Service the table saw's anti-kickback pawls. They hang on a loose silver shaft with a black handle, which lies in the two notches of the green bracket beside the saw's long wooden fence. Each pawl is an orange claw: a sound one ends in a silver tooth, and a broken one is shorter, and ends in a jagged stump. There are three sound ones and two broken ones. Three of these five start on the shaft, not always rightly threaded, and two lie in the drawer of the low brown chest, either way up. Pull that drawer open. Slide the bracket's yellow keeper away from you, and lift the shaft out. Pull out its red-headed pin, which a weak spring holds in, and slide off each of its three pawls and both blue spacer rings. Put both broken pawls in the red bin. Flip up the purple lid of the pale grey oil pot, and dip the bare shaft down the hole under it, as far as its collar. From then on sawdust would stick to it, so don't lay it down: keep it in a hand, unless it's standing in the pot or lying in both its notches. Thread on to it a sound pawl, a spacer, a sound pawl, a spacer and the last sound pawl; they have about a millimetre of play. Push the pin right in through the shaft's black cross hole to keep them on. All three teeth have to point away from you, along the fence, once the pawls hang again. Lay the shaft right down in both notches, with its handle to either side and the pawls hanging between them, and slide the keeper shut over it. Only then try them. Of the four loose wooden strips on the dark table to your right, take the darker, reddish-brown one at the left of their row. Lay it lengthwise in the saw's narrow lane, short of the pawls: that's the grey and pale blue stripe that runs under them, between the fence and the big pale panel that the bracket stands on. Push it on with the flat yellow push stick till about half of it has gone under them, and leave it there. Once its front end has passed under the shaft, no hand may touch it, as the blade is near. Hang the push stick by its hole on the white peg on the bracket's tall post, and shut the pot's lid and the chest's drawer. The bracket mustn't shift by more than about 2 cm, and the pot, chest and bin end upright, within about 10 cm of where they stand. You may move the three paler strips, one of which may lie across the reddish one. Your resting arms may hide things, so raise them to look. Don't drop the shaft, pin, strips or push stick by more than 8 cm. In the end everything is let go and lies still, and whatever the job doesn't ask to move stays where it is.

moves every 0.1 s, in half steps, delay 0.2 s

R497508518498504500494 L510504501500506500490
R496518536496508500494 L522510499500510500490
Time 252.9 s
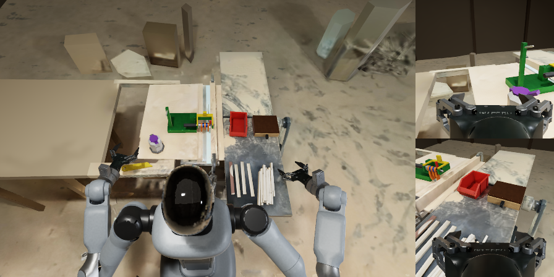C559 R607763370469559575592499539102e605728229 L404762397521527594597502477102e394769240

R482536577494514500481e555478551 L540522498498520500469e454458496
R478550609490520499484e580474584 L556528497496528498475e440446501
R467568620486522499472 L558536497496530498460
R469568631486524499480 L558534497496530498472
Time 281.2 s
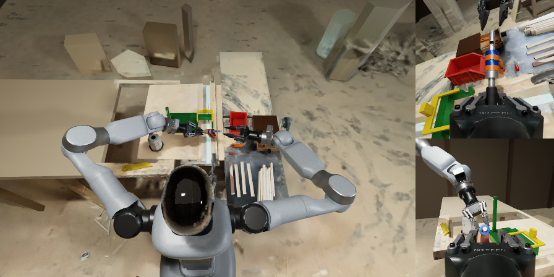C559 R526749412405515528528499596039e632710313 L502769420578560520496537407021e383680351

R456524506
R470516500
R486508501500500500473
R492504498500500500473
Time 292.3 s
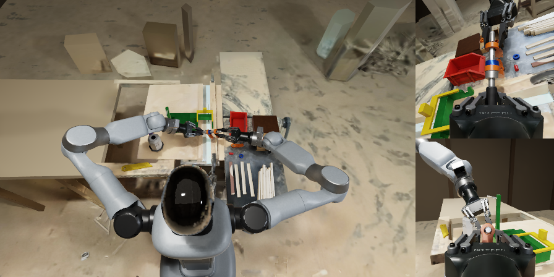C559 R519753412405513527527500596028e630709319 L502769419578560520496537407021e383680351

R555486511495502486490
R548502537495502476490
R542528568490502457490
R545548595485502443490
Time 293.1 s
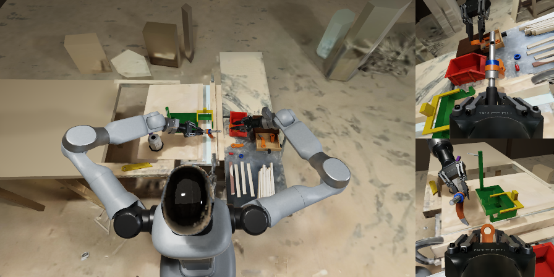C559 R540762429424561522529502596028e624699329 L502769420578559520496537407021e383680351

R541568602485504443490
R533578586488504455490
R529596554491504473490
R512596537497502488490
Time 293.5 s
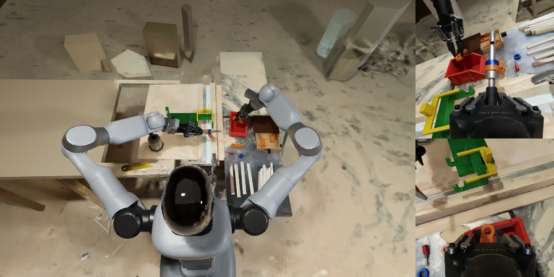C559 R548775450459590513530500595028e603690354 L502769420578560520496537407021e383680351

R511590521
R503578514
R502552508
R502532506
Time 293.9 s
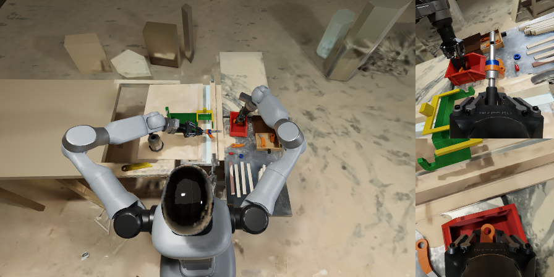C559 R551794457468594511531500595028e593696364 L502769420578560520496537407021e383680351

R500512506500500500514
R498504504500500500510
R498500502500500502507
hold
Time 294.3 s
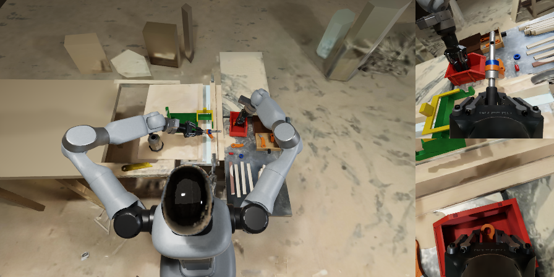C559 R551799458468594511532500595032e591700366 L502769420578560520496537407020e383680351

hold
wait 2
R498482496
R498466492
R499430488
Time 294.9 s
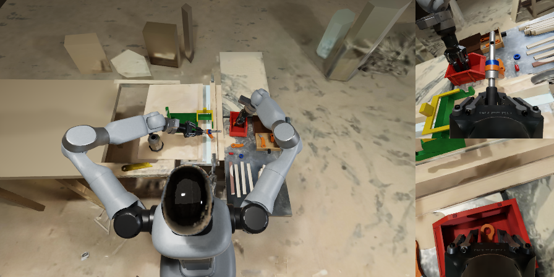C559 R551799458467594510532501595037e592700366 L502769420578560520496537407020e383680351

R499408480
R509410476502506498500
R519428473502514498500
R540460462504528500500
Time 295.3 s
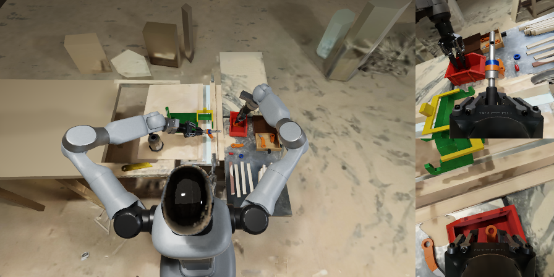C559 R551785455467594511533501594037e596693361 L502769420578560520496537407020e383680351

R554482457506538500500
R575508442506552502500
R584518436508562502500e557442401
R598528425506568500500e533418402
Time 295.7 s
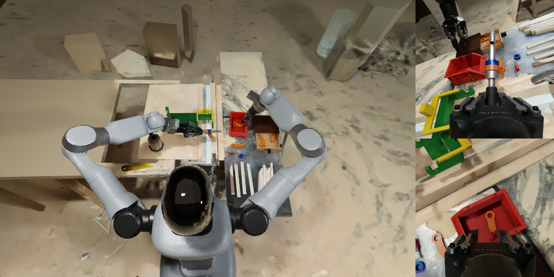C559 R562778449472593522555497583037e608686348 L502769420578560520496537407020e383680351

R612528422504572496500
R612532420504570498500
R600532423506568500500
R586528431506562500500e538516422
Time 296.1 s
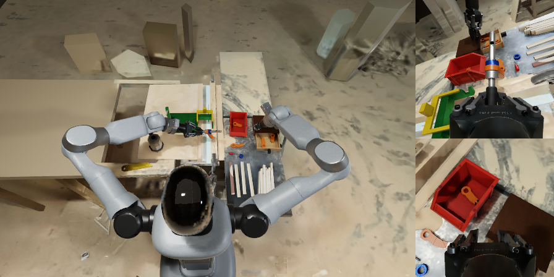C559 R583782437487591539589494545037e618678329 L502769420578560520496537407020e383680351

R573524440506556502500e523506439
R563516453504544500495
R552516461504536500495
R531508476504524500500e499486486
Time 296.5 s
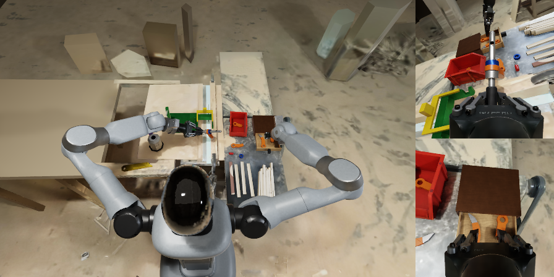C559 R601787424506589545600493501036e625680315 L502769420578560520496537407020e383680351

R515506483502514500500e490472499
R509500490
R502502494
hold
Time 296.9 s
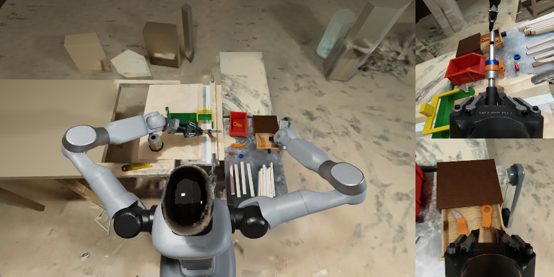C559 R608789420513588546599494485032e626680311 L502769420578560520496537407020e383680351

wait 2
R501510516
R504518534
R508532544
R509542547e470492572
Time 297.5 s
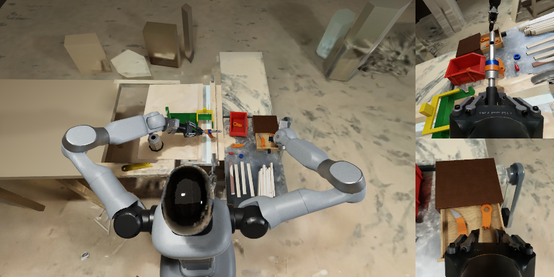C559 R608791421513588546599493485032e625679314 L502769420578560520496537407020e383680351

R506542528e475494557
R507530514
R504518504498502500476
R502504504500502500476
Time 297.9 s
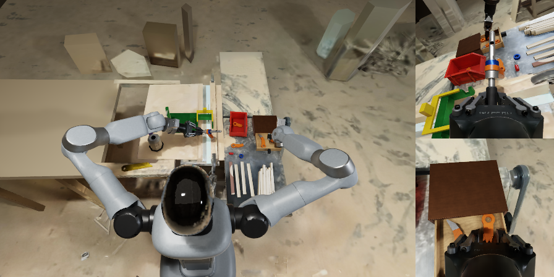C559 R609797429513588546599493485032e620678324 L502769420578560520496537407020e383680351

R500498504500500500484
R500498502500500500489
R500498502500500500489
R500498502500500500489
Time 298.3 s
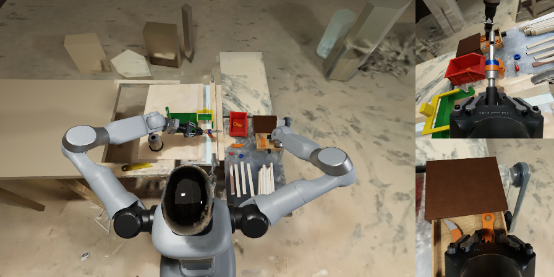C559 R609799429514588545598493484020e620678326 L502769420578560520496537407020e383680351

R501486488
R499474476
R498450468
R498432468
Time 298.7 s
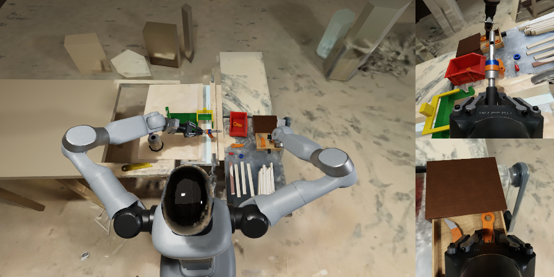C559 R609797428514588545598493484020e621678324 L502769420578560520496537407020e383680351

R493418484502494502490
R488416493500492502490e484448465
R473438509498478498490e468440496
R463460516496464496490
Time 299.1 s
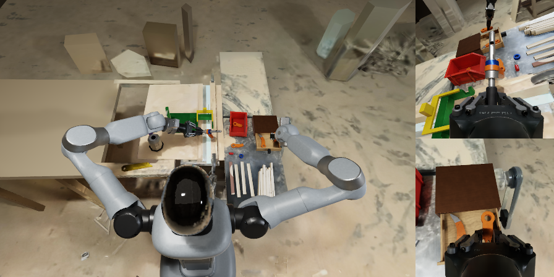C559 R608784422512589545599494486020e622674314 L502769420578560520496537407020e383680351

R445484523492448496490
R428490536492434496490e457466556
R420492540490428495490e438458577
R426494540488428493490
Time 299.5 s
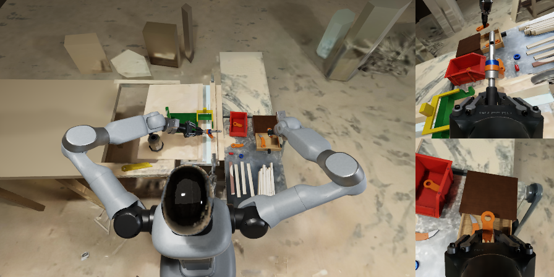C559 R597777426499590543598492519020e617667317 L502769420578560520496537407020e383680351

R424494542490428495490
R419492546490428495490
R422492544490428493490e419498596
R419492546492426494490e417512598
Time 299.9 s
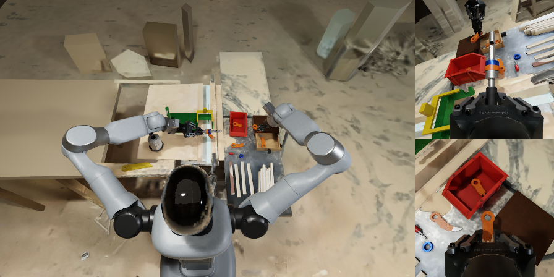C559 R579776433480593530573494568020e604662333 L502769420578560520496537407020e383680351

R430494542492434494490
R438496541492442496490
R450510535494454498490
R460524534496464498490
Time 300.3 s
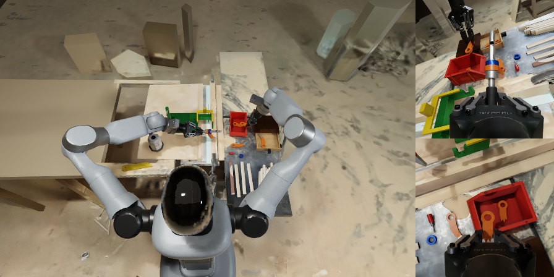C559 R563775440472596511530498595020e590664351 L502769420578560520496537407020e383680351

R477558525498478498490
R487582523500488498490
R497588514
R499578512e503558524
